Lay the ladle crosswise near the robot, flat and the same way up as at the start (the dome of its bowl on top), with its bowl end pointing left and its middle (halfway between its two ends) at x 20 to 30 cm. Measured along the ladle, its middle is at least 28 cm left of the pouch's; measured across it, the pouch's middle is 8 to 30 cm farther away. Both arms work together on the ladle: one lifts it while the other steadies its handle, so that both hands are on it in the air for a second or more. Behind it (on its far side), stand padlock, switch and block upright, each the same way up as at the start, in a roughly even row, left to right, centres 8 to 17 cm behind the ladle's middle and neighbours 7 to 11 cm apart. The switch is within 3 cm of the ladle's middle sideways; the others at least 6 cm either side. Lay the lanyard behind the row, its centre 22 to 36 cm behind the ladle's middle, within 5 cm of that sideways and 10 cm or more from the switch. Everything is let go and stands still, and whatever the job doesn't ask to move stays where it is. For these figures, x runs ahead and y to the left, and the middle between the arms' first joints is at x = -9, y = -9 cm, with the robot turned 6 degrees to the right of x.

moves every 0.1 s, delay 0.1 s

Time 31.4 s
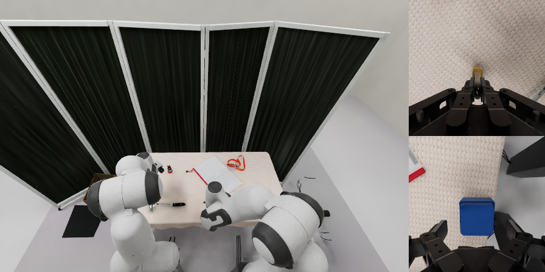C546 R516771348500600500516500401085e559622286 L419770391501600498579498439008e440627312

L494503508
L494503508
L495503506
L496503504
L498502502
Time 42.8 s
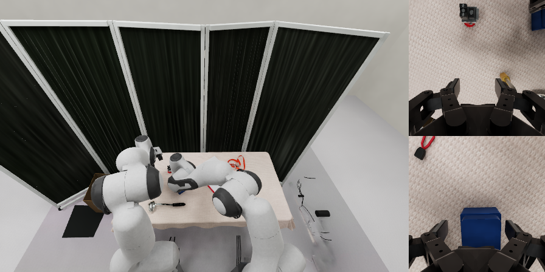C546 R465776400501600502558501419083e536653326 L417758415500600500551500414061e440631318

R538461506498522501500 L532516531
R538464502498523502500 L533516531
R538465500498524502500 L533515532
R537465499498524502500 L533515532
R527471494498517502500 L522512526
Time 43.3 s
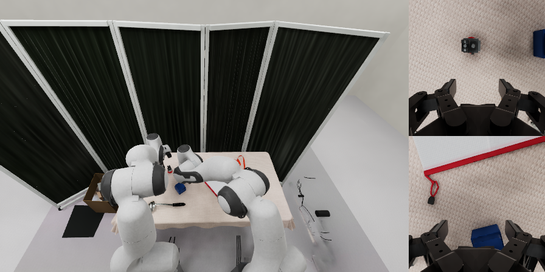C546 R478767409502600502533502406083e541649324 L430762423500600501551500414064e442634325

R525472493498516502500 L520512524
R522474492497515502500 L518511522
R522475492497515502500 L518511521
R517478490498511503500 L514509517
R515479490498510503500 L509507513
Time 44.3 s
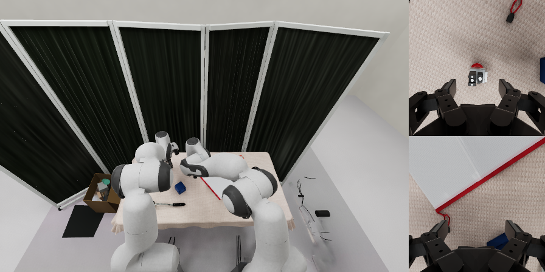C546 R488760414502600502508502400083e545645322 L438766432500600501551501414064e445639332

R511481488498507502500
R509482487498506503500 L499499498
R507484486498504503500 L499499498
R505485485498503503500 L500499498
R504486485497502503500 L501499498
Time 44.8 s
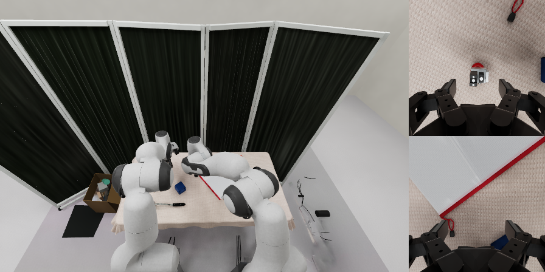C546 R491758415502600502502502400083e546644322 L438766432500600500551500414064e445640333

R503487484497501503500 L501499498
R503487485498501503500 L500499498
R503487487 L500499498
R502489489 L500499498
R501493493
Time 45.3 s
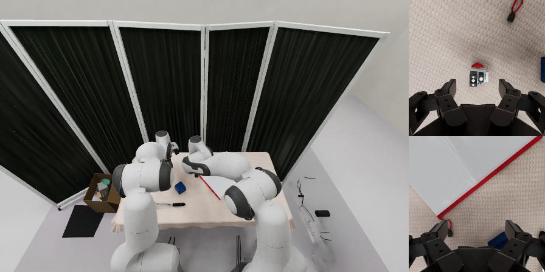C546 R492755412501600501499501400083e547642320 L438766432500600500551500414064e445640333

R500498496 L500499498
R499501500 L500499498
R499503502 L500499498
R498503504 L500499498
R498503504 L500499498
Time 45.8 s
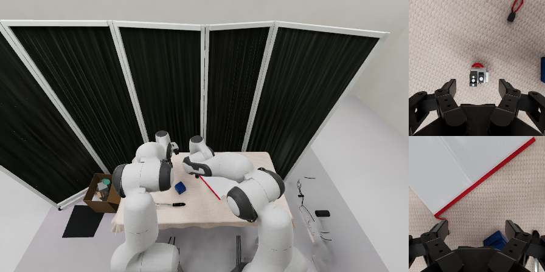C546 R492754410500600500501500400083e548640318 L438766432500600500551500414064e445640332

R498503504
R497503504
R497503504
R497502504
R498501505
R498500505
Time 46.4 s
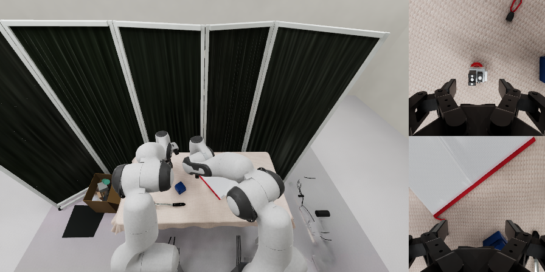C546 R492755410500600500501500400083e548640318 L438766432500600500551500414064e445640332

R498500504
R499500503
hold
hold
hold
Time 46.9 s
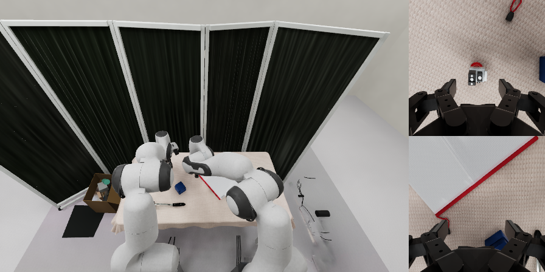C546 R492755412500600500501500400083e548641319 L438766431500600500551500414064e445640332

hold
L501510501500501500500
L501519502500502500500
L501529502
L501536504
L501538506
L502537507
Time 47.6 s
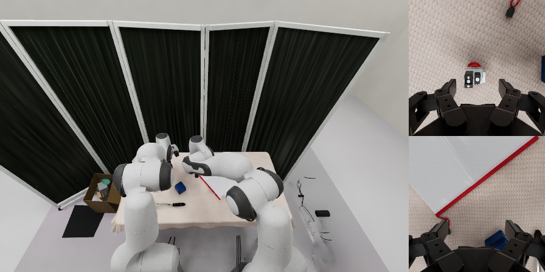C546 R492755412500600500501500400083e548641319 L438773430500600498551499414064e445642334

L502527508
L503518509
L503510509502502499460
L503505510502502499460
L503504510502502499460
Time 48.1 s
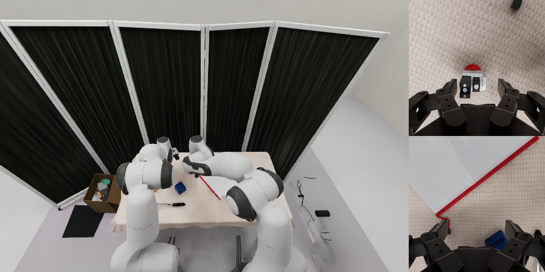C546 R492755412500600500501500400083e548641319 L438779429499600498551499414053e445645337

L503504510502502499460
L503505509502502499460
L503505507501502499465
L502497504500501500468
L501488503500500500468
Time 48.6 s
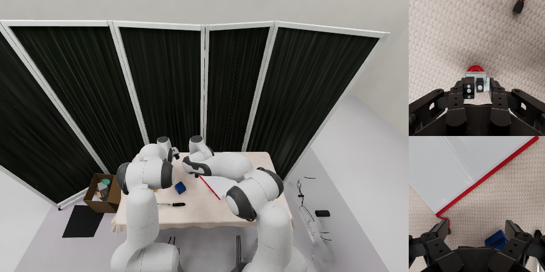C546 R492755412500600500501500400083e548641319 L438778431500600500549500413032e445645338

L500476501500500500468
L499465499
L499467496
L499472492
L499480489497500500490
